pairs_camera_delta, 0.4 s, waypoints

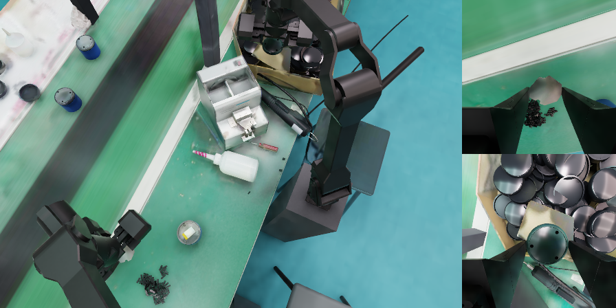R 113 -300 802, 5 9 100, 99 13 -6, 54. L -248 229 682, 3 34 94, 64 -73 24, 40. Camera 783, 0 -32 -95

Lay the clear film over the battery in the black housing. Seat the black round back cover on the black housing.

R: position x=+17 y=+80 z=-73 rotation rx=+0.0 ry=-5.3 rz=-15.2 grip=-5 | L: position x=+102 y=-16 z=-15 rotation rx=+0.1 ry=+5.6 rz=+16.2 grip=-4
